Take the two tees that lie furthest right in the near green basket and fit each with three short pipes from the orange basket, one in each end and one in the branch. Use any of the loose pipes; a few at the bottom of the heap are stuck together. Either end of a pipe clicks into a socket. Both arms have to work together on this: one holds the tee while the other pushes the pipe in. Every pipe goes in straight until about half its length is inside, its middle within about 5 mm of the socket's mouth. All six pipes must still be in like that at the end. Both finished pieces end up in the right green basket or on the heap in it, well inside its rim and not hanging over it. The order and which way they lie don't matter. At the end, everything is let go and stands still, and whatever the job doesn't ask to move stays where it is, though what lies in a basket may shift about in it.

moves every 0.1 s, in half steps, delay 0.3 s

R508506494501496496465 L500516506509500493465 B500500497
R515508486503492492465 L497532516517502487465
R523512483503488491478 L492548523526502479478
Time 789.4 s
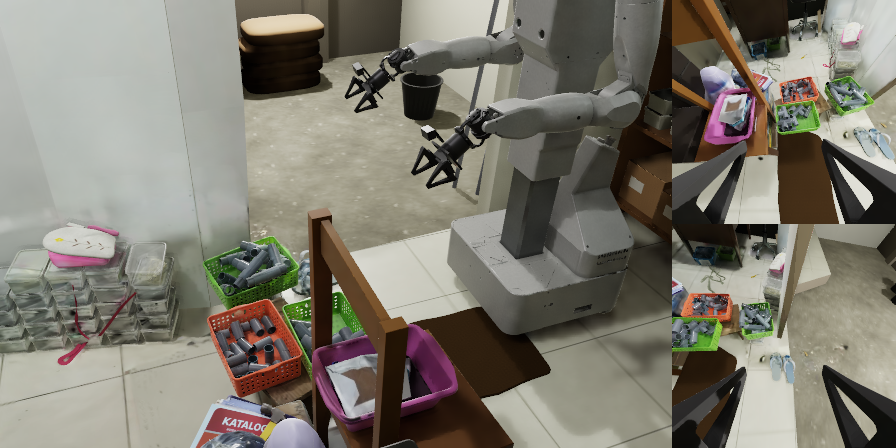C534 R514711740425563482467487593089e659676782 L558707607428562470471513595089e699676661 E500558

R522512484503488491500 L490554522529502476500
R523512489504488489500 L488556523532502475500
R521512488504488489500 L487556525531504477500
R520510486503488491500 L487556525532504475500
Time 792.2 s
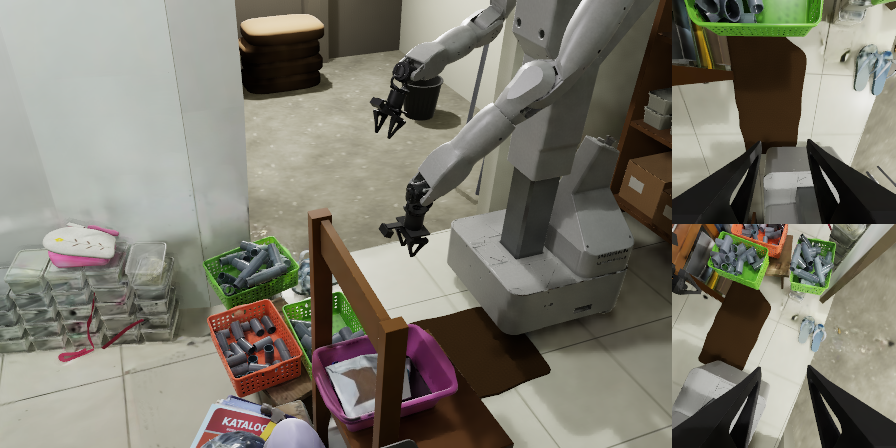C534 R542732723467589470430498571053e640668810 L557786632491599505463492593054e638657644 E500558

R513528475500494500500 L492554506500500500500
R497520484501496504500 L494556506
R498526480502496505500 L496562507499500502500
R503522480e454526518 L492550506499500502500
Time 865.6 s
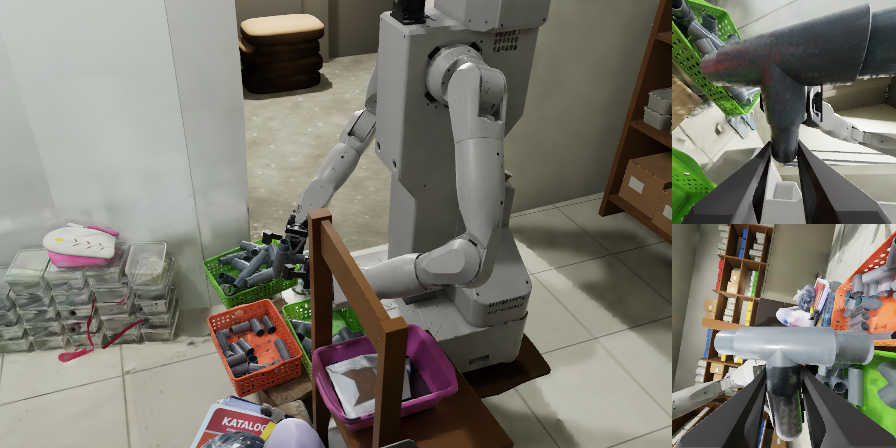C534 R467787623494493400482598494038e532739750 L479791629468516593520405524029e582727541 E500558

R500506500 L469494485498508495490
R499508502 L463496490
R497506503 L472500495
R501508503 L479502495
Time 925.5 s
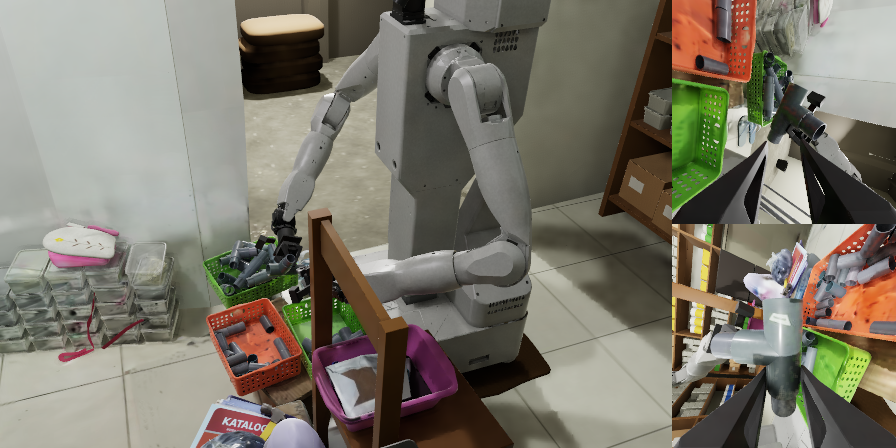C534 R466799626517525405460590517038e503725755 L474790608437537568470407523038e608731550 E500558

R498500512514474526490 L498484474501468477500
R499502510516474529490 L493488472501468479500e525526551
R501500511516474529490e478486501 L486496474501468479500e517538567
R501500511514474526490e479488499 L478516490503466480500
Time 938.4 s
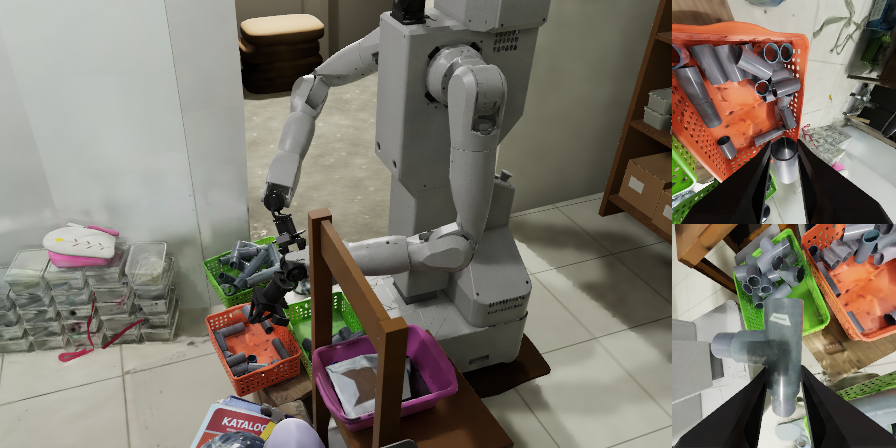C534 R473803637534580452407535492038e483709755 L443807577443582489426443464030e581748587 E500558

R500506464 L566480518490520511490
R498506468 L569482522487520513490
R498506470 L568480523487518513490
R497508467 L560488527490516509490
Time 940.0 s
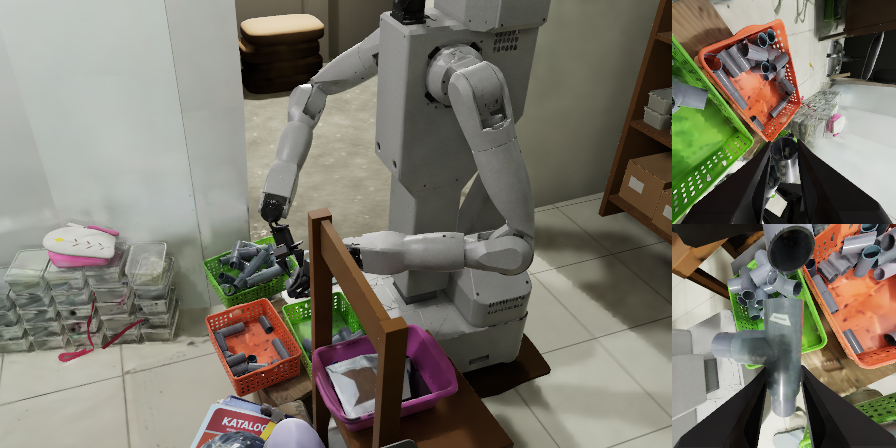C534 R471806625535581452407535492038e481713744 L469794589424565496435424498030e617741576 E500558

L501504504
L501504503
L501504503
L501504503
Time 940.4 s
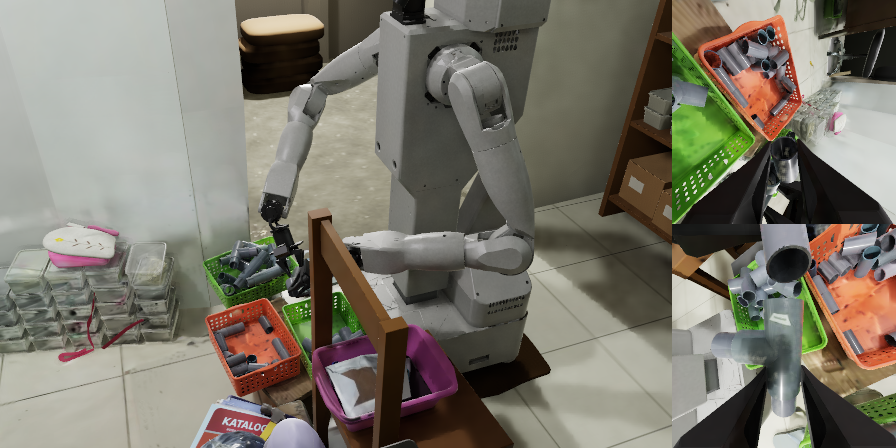C534 R472806625535580452407536492038e481713744 L469794591424565497435424499030e617741576 E500558

L501504503
L499504502
L500504500
L500504500
hold
L500504500
L500504500
L500504500
L501508504496504499490
L501514509492510497490
L500518517491514497490
L497516514488512498490
L499516508492508499490
L504516512
L511520510
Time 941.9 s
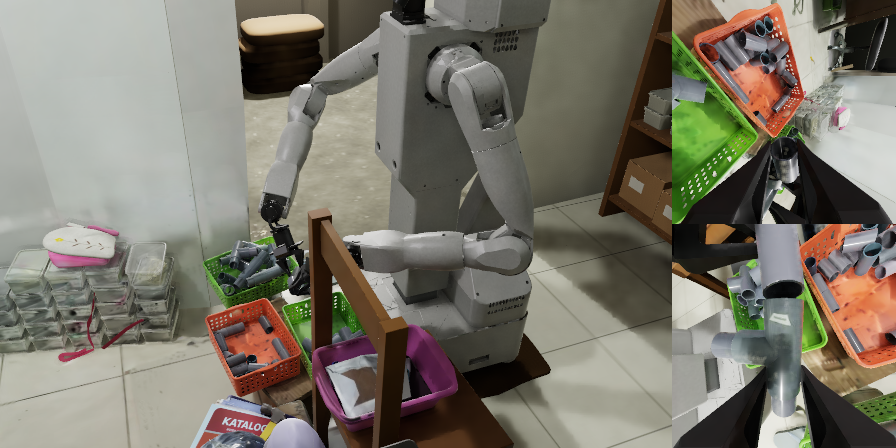C534 R471806625535581453407536493038e481713744 L470795595424565498435424506030e616741576 E500558

L514524509
L519526507
L520526509499504496490
L513516513494510494490
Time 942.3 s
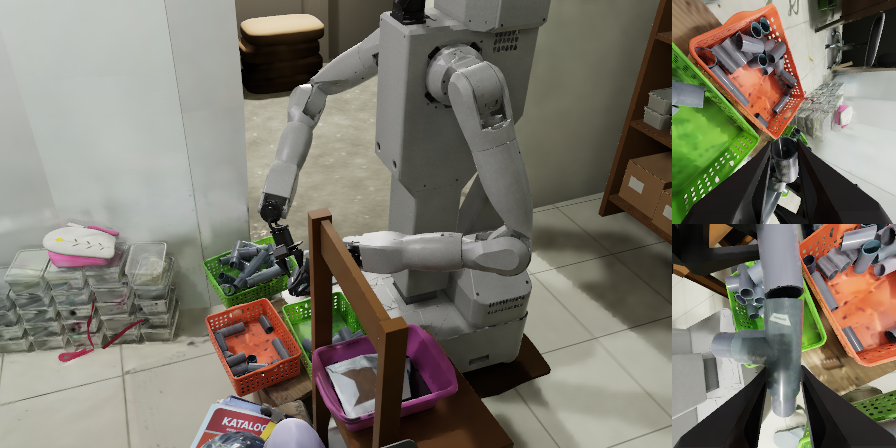C534 R471806626535581453407536493038e481713744 L469796595423564497436424510030e616741576 E500558

L505510516487514494490
L493500519483518494490
R494504500 L487494513481518493490
R493504502 L487494513481518493490
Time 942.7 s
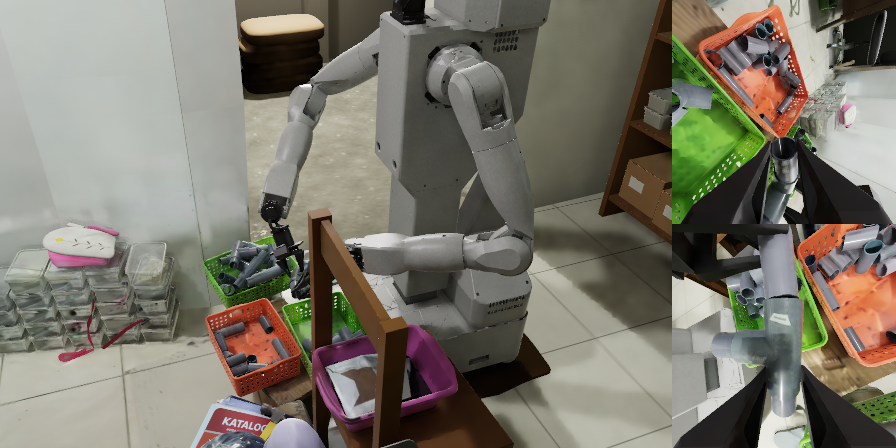C534 R472806626535581453407536492038e481713744 L471799596424565497435425514030e616741575 E500558

R497504503 L490498518483516494490
R499506504 L497504528491510497490e489510509
R501506504 L498508529e497512520
R501506503 L502510524
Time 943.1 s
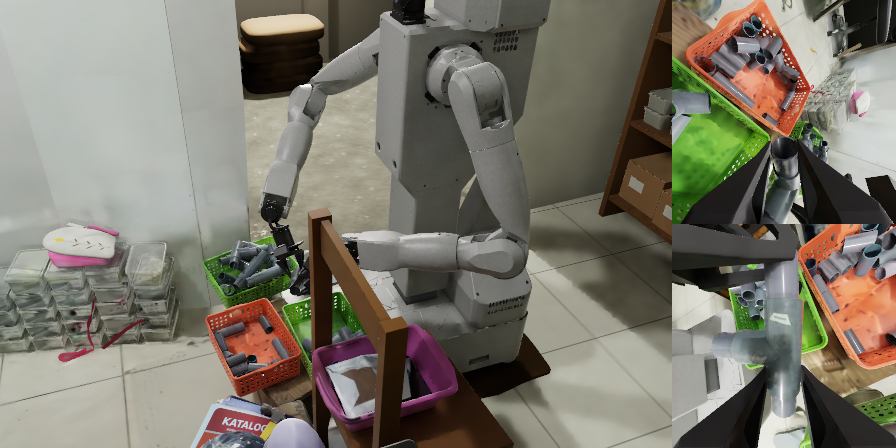C534 R472806625535581452407536492038e481713744 L470798599427568497435431531030e612741572 E500558

R503506503 L504514531
R503504499 L506514532
R503502497 L507512530
R502500494 L505510527
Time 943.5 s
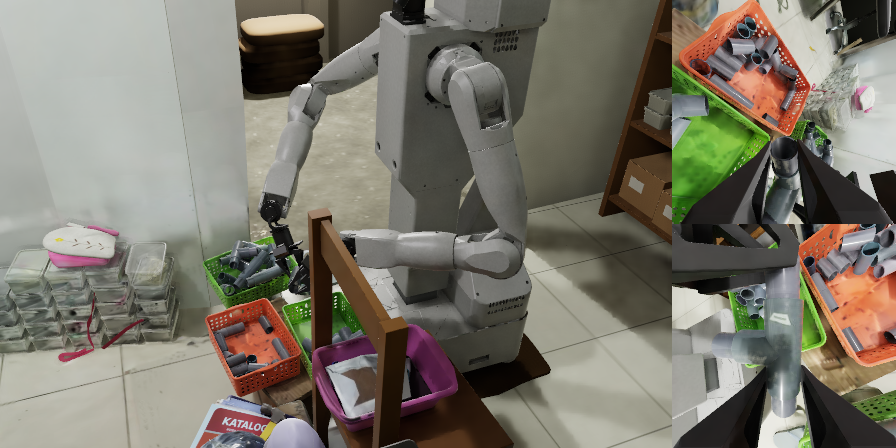C534 R471806626535581453407536493038e481713744 L469799601427568495435433535030e611742573 E500558

R503500492 L506508525503506497490
R503500492 L507508523503506497490
R502500494 L507508523503506499490
R502500494 L506506519503506499490
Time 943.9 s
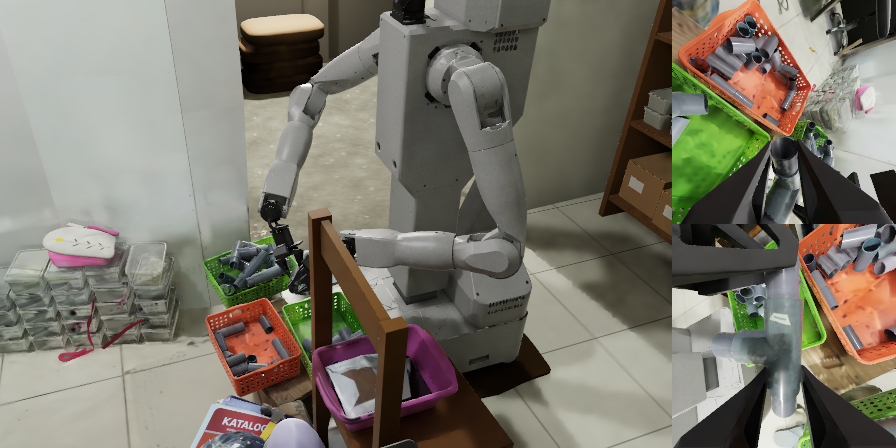C534 R471807627534581453407536493038e481713745 L469799601427568494435433535030e611742573 E500558

R502500494 L505504510503504499490
R500500494 L505502504
R500500494 L504500499
R499500496
L501502503
R499506504 L502506501
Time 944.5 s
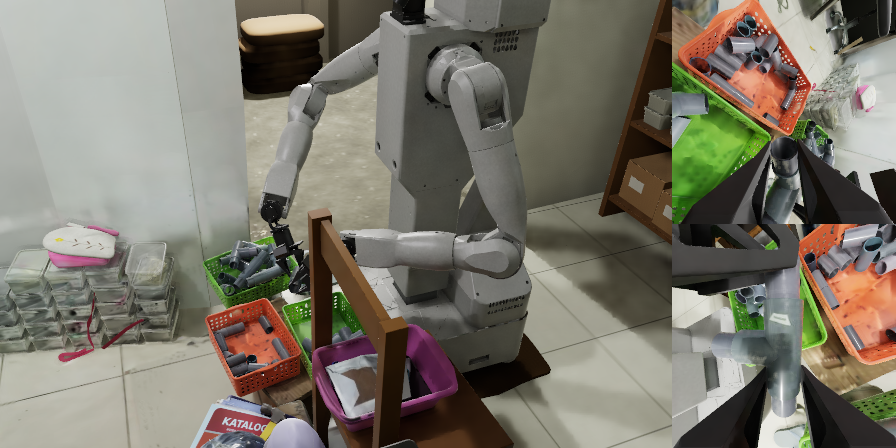C534 R471807626535581453407536493038e481713744 L469799601427568495435433535030e611742573 E500558

R499508508 L501506496
R498508506 L501506496
R498508506 L503506497
R498508506 L503506497
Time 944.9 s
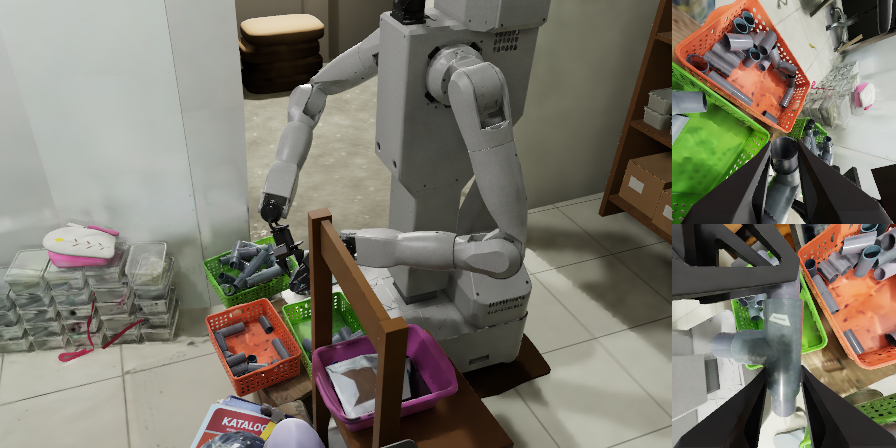C534 R472806625535581452407536492038e481713744 L469798602427568496435433535030e611742573 E500558

R498506506 L501506496
R498506506 L501506496
R499506504 L501504496
R499506504 L501504496
R499506504 L501504498
R499506502 L499504497
R499506502 L499504497
R499504502
R499506502
R500504500
R500504500
R500504500
R500504500
R500504500
R500504500
R500504500 L500502500500500500520
R500504500 L500502500500500500520
R500504500 L500504500500500500519
R502504501 L499504497
R504504501 L499502497
R504504501
R502504501
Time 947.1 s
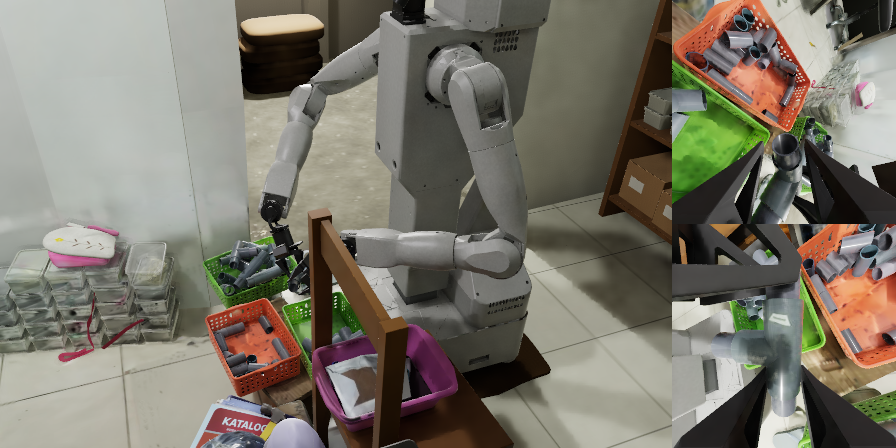C534 R471806625534581452407535493038e481713744 L469799603427568497435433536048e611742573 E500558

R502504501 L504498495
R502504501 L509492492
R502504501 L519482488
R500504500 L526478475
R492504516500502506490 L528472457
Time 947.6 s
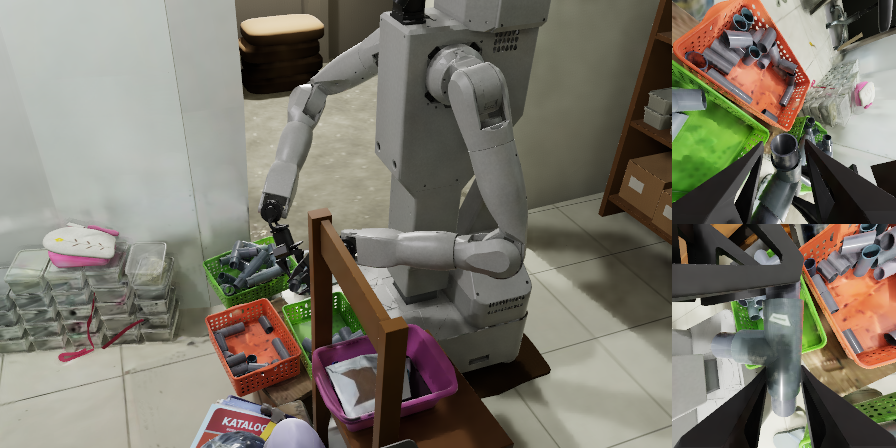C534 R471806625535581452407536493038e481713744 L470798603427568498435432535049e612741572 E500558

R483506532497506514490 L529470447
R470506555497510522490 L525472441
R464510574495512526490 L521478444
R481512561499508516490 L514488465
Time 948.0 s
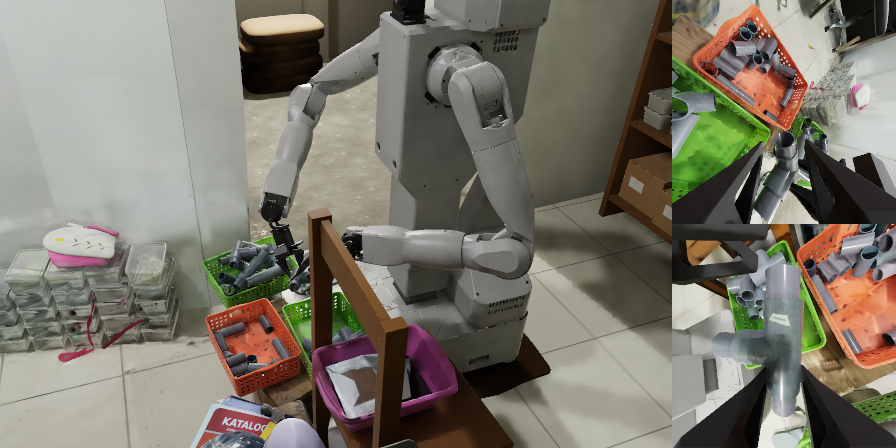C534 R471805625532581451406533493038e481713746 L474792598427568497435432534049e616739568 E500558

R482512557497508516490 L509494474e514494490
R472506556495510521490 L507496475e511498493
R472500558494510523490 L507498475
R468506574496512524490 L503500486
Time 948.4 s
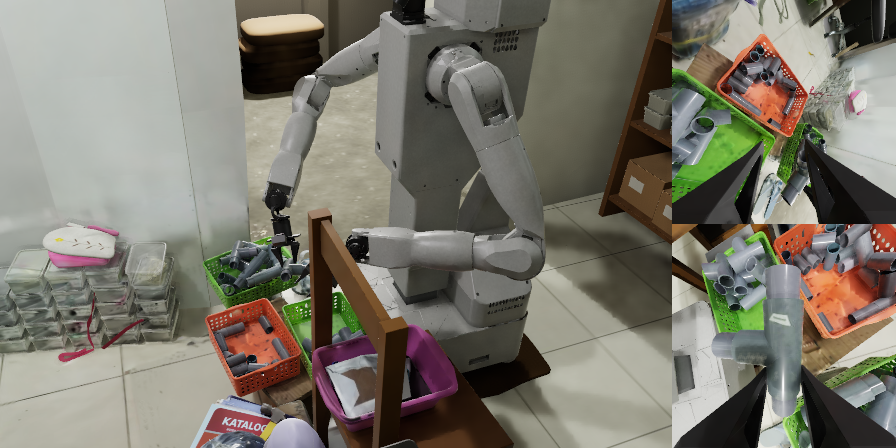C534 R464806638516584449402519499038e485709757 L477788588427568496435433535049e620734562 E500558

R465508577495512526490e540488562 L502502494
R472512575496512524490e542490557
R477512573496512524490
R475510572496510524490
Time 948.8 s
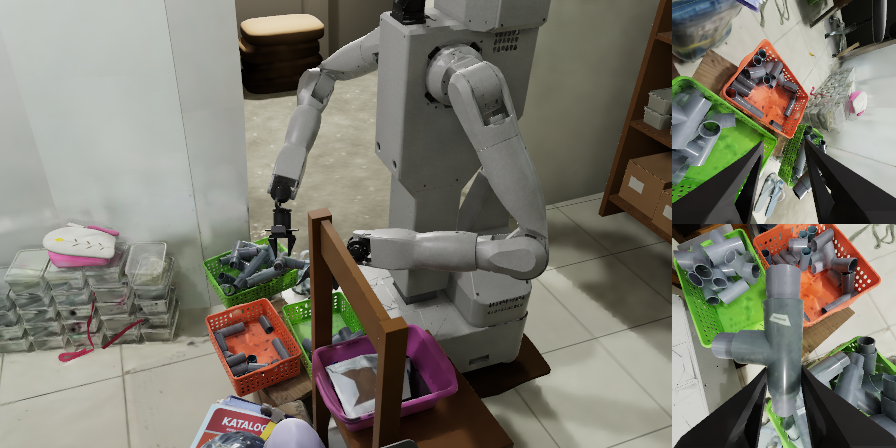C534 R457805647498583444400501505038e489706767 L478787585427569497435433535049e621733561 E500558

R477508568496510524490
R471506566496510524490
R467504571495512526490
R470506570496512524490
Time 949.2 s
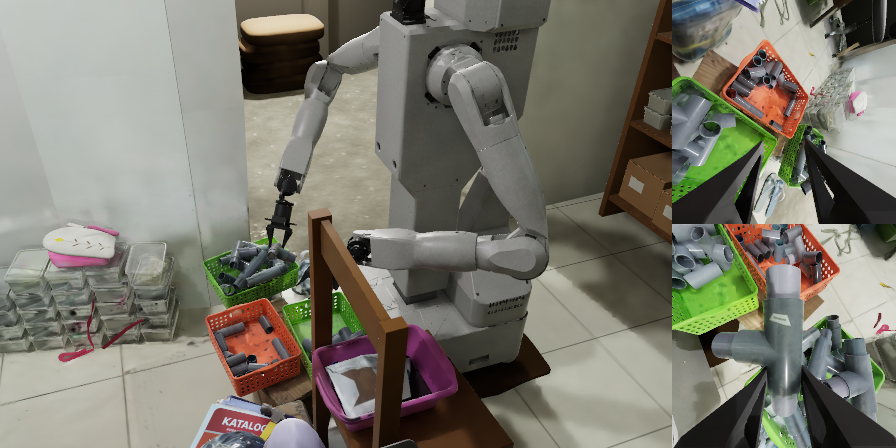C534 R451806661480579442402484513038e496703776 L478787585427569497435433535049e621733560 E500558

R471510571496512524490
R474512563497510522490
R477510554495508520490e528504518 L500504500
R485508537497504514490e521506512 L500504500
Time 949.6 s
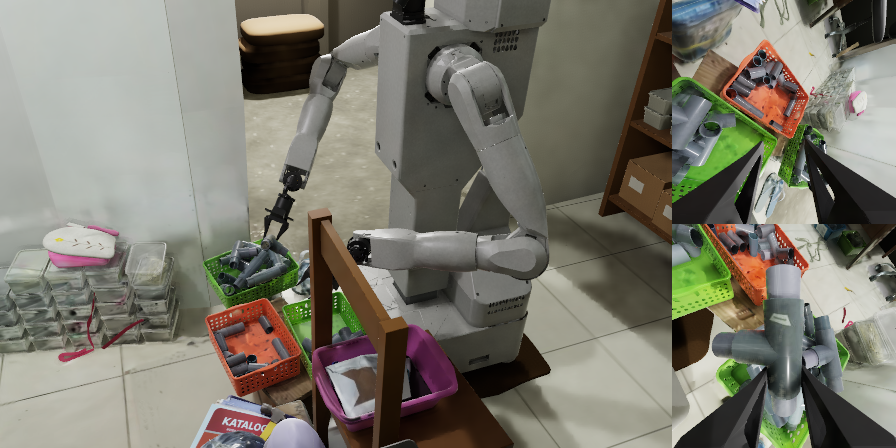C534 R444805673462572442407468520038e501700783 L478787585427569497435433535049e622733560 E500558

R491512531499506510490
R497516528499504508490
R490510522497504509490 L500504500
R491510520497504508490 L500504500
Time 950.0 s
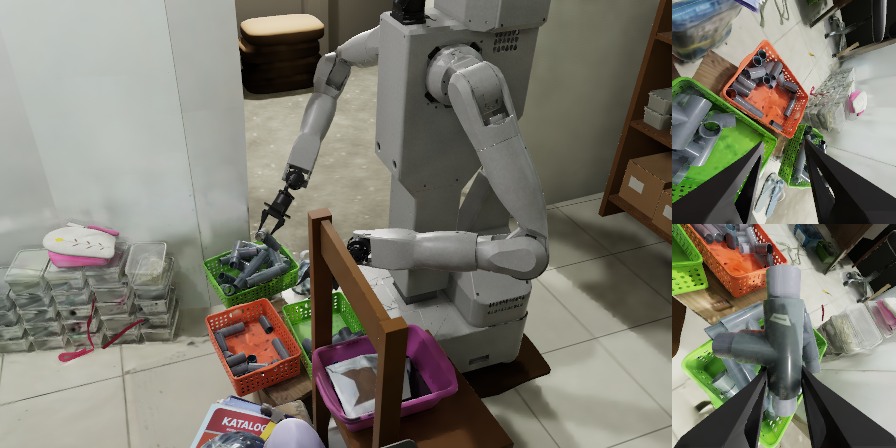C534 R439806682451566443413458526038e505699786 L478787585427569497435433535049e622733560 E500558

R492508518497502508490 L500504500
R496506511
R496508511501502504490 L500504500
R494512511501504504490
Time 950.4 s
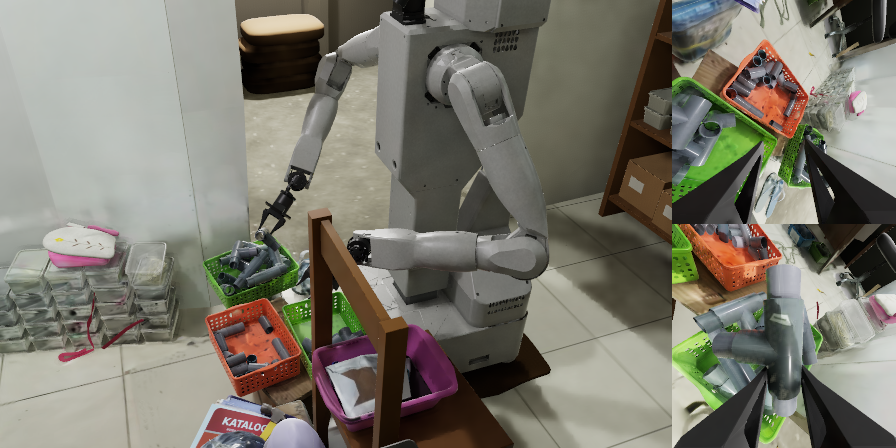C534 R438807685447562443416454528038e506699786 L478787585427569497435433535049e622733560 E500558

R496514511 L500504500
R497512508499502504490 L500504500
R499508502 L500504500
R501504498
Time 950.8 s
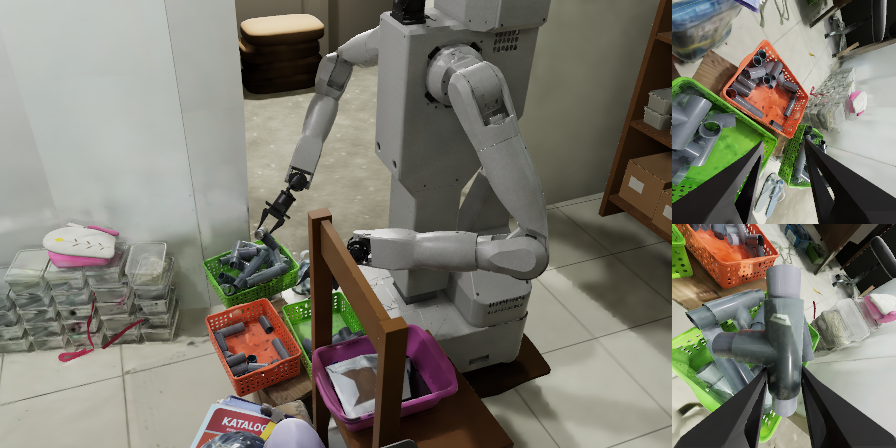C534 R437808688445561443417452529038e506699786 L478787585427569497435433535049e622733560 E500558

R504502495
R503502497 L500504500
R503502497 L500504500
R503504499 L500504500
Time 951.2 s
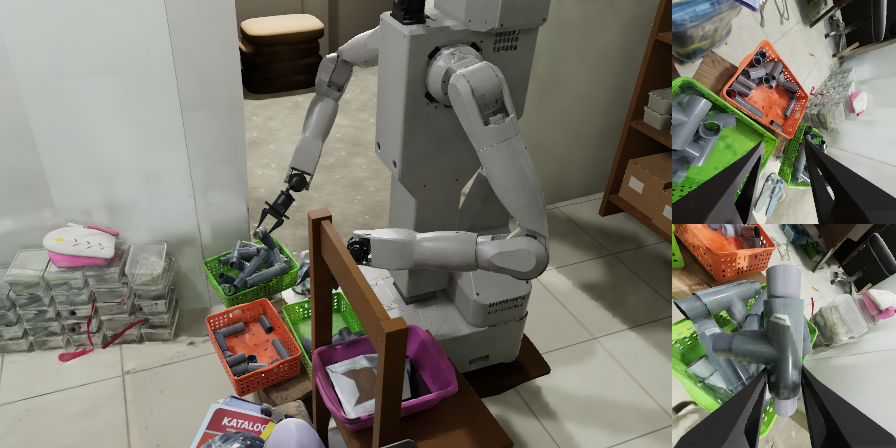C534 R436810690443561445418451529038e506700786 L478787585427569497435433535049e622733560 E500558

R503504499
R501504498
L500504500
R500504500
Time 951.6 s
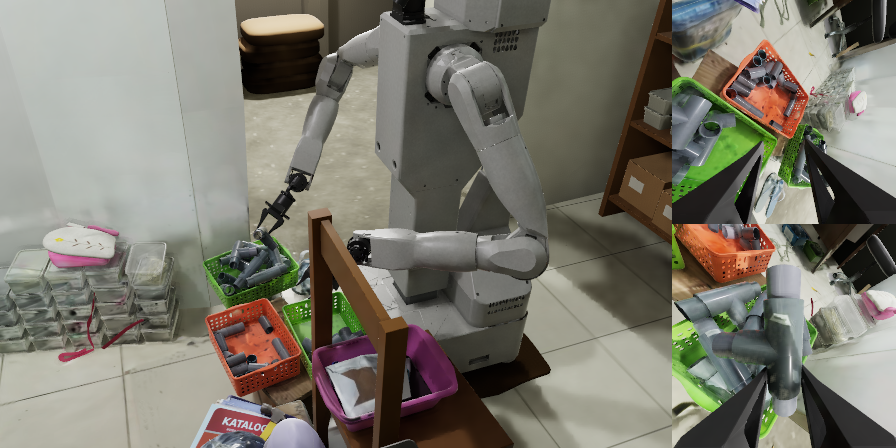C534 R436809689443560444418450530038e506700786 L478787585427569497435433535049e622733560 E500558

R500504500 L500504500
R500504500 L500504500
hold
R503510499497498497490
R506516496496498494490
R509524492495500490490
R511530491494500487490
R511532491494498487490 L500504500
R508532494497500490490
R506526496
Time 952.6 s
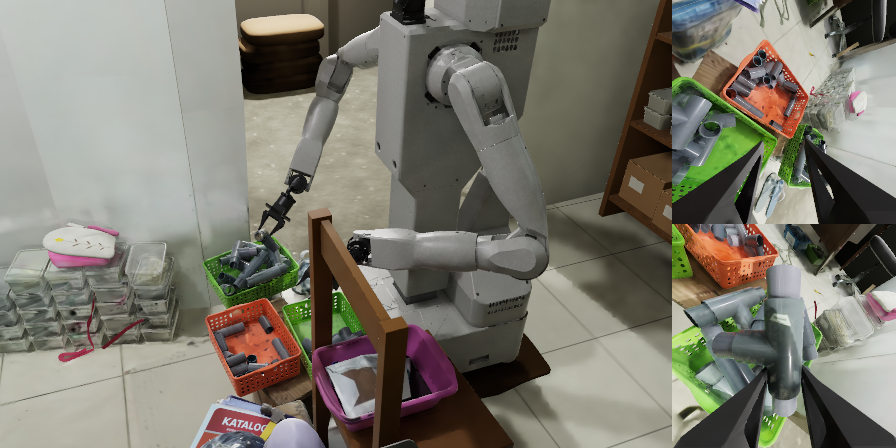C534 R437811687446560441416455531038e506701785 L478787585427569497435433535049e622733560 E500558

R503524497
R502520501
R503516499
R502510501498500499517
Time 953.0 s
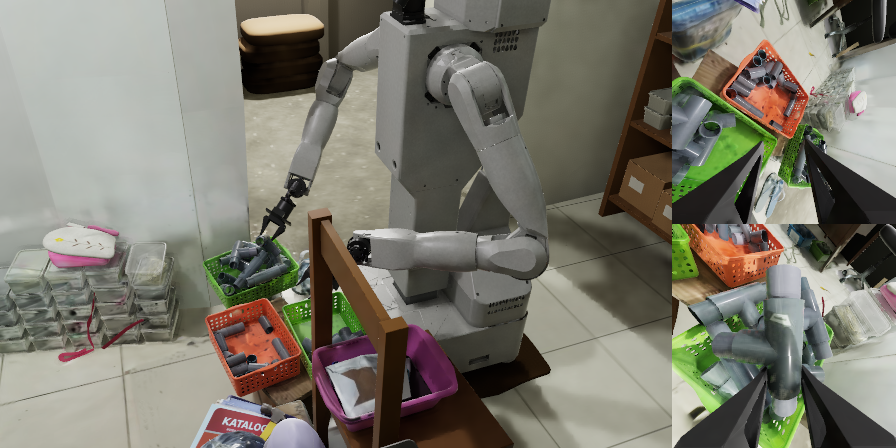C534 R438816687449562440414459531038e506704783 L478787585427569497435433535049e622733560 E500558

R502508501498500499517 L500504500
R501506503501500498516
R501508503
R501508503 L500504500
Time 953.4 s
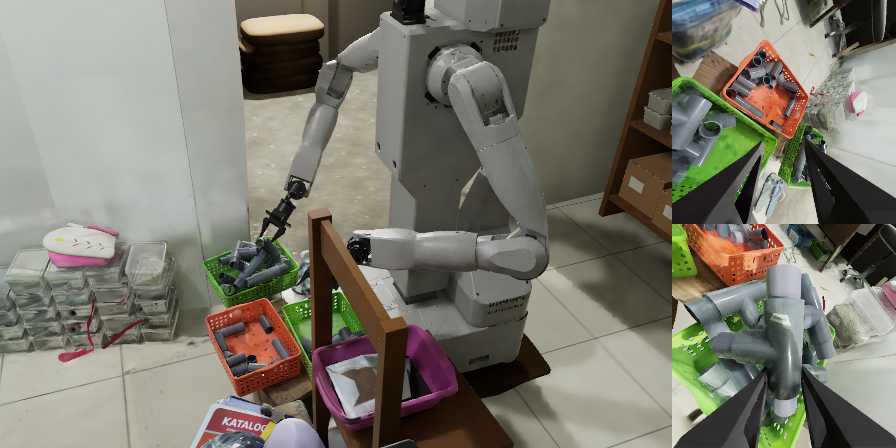C534 R438817686449561440414459532044e506705782 L478787585427569497435433535049e622733560 E500558

R501508503 L500504500
R500506500
R503498503
R507492504
R514482509501498498500
R516474514501496496500 L500504500
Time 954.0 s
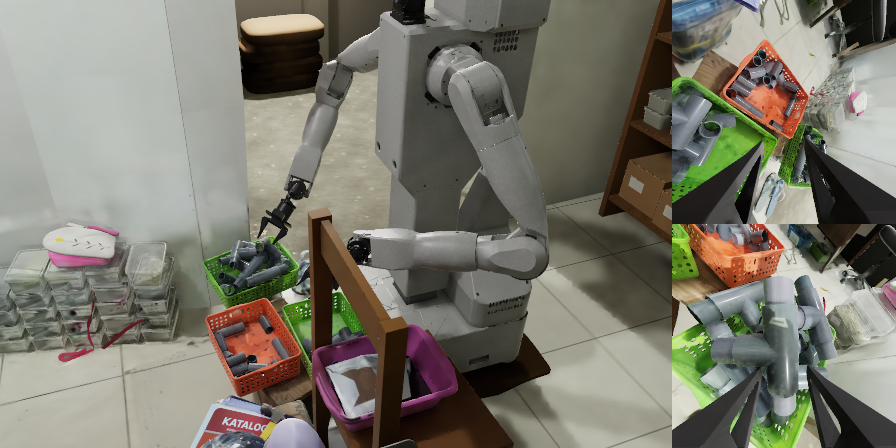C534 R438817686449561439414460532053e506705783 L478787585427569497435433535049e622733560 E500558

R523464519503494492500
R526454522506494489500 L500504500
R530444517506494489500
R528436512505494491500
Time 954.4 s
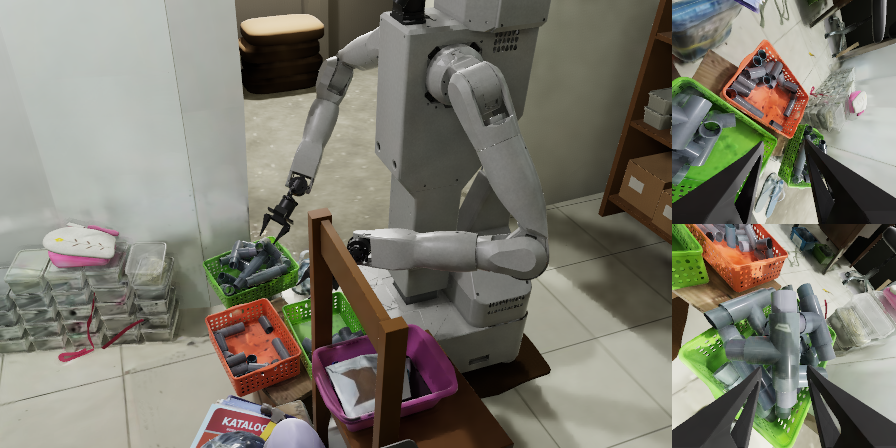C534 R442813686452562438412462530053e507701786 L478787585427569497435433535049e622733560 E500558

R524438504502494494500
R523444500501496496500
R520456498
R516464495
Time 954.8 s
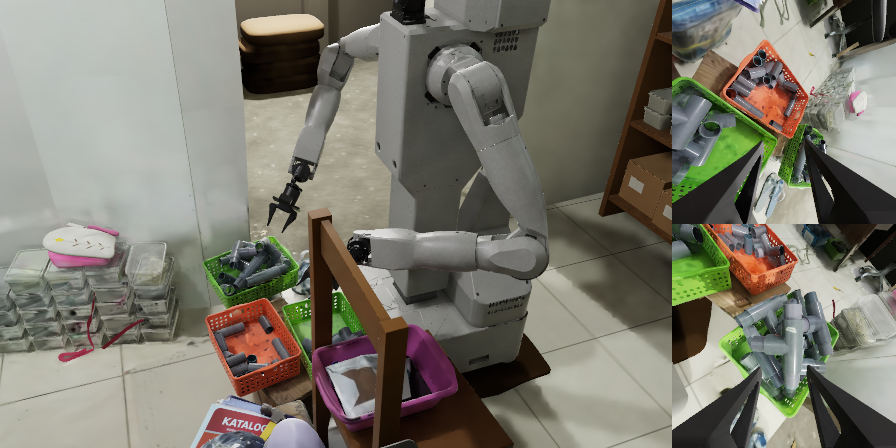C534 R449802688460567438409468525053e508692792 L478787585427569497435433535049e622733560 E500558

R507482498
R497494501
R493500502
R493502502
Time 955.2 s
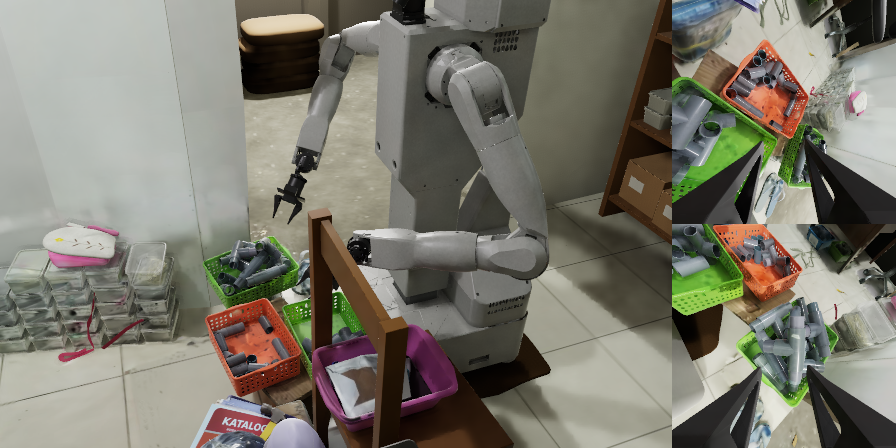C534 R454794687462569438407470523053e509686796 L478787585427569497435433535049e622733560 E500558

R495502502e508508501
R497502501
R506508502
R516516503
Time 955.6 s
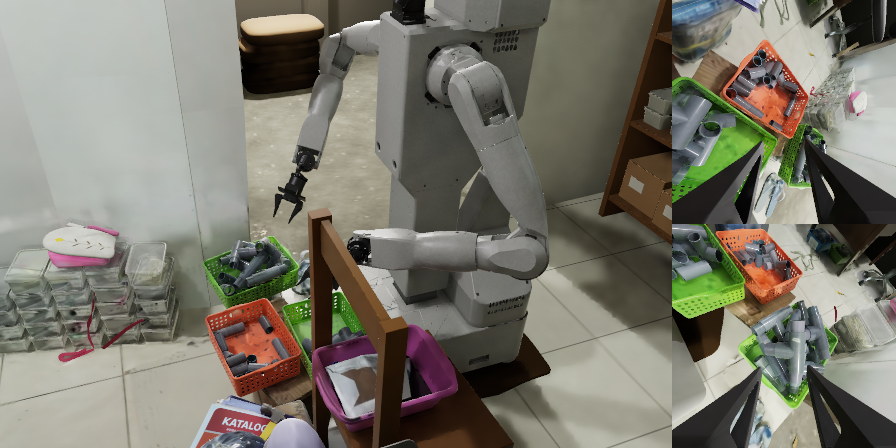C534 R453793686462568437408470523053e509685796 L478787585427569497435433535049e622733560 E500558

R504506501
R494500498
R494498498
hold
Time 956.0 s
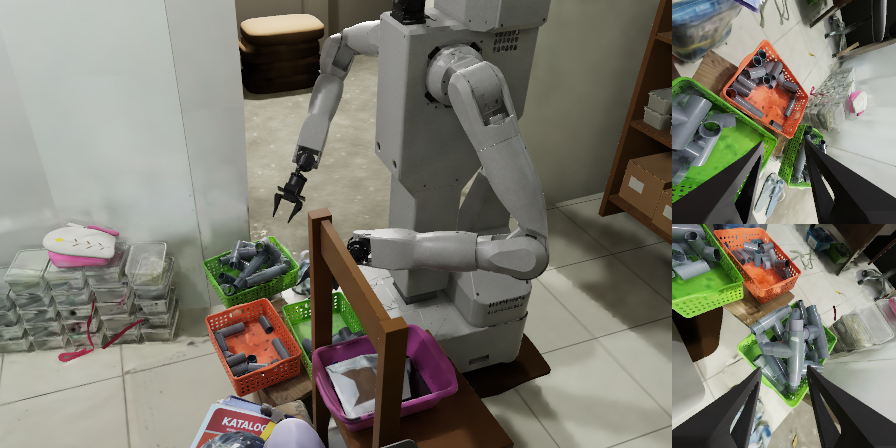C534 R454793687462568438408470523053e509686796 L478787585427569497435433535049e622733560 E500558

R502506501
R500506500
L500504500
hold
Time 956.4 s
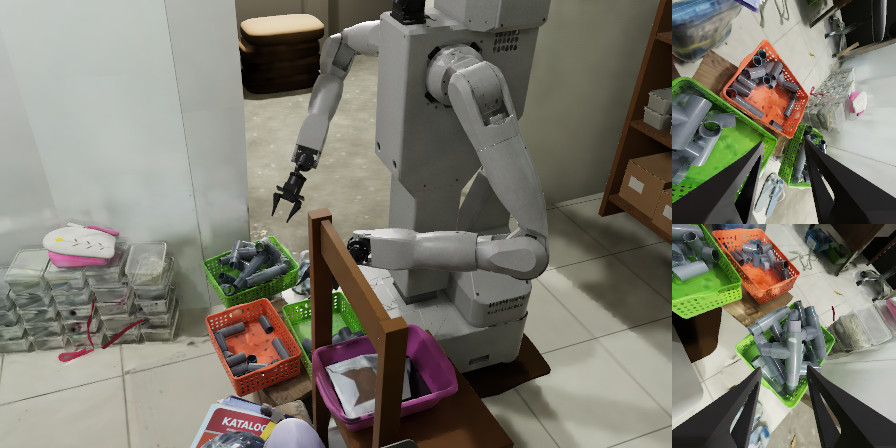C534 R453793687461568438408469524053e509686796 L478787585427569497435433535049e622733560 E500558

hold
hold
hold
hold
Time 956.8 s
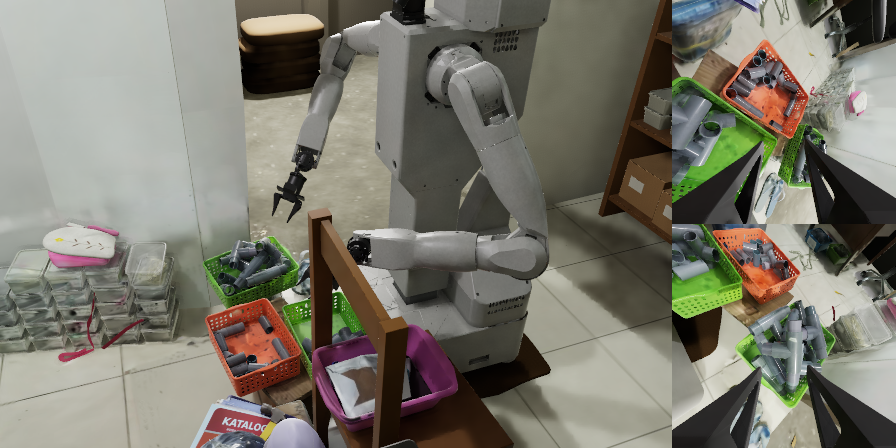C534 R453793687462568438408469524053e509686796 L478787585427569497435433535049e622733560 E500558

hold
hold
hold
hold
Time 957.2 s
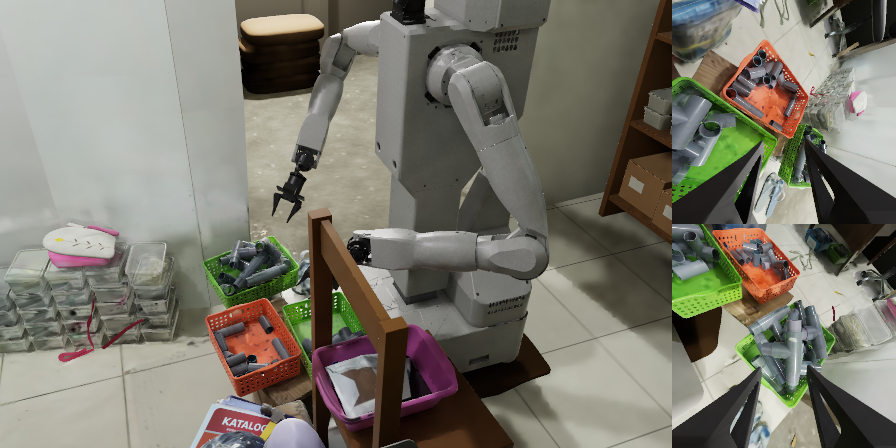C534 R453793687462568438408469524053e509686796 L478787585427569497435433535049e622733560 E500558

hold
hold
hold
hold
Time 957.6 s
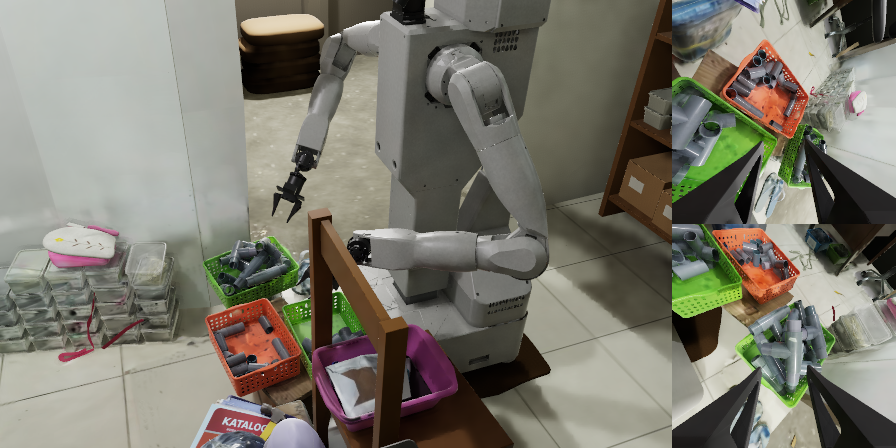C534 R453793687462568438408469524053e509686796 L478787585427569497435433535049e622733560 E500558

done
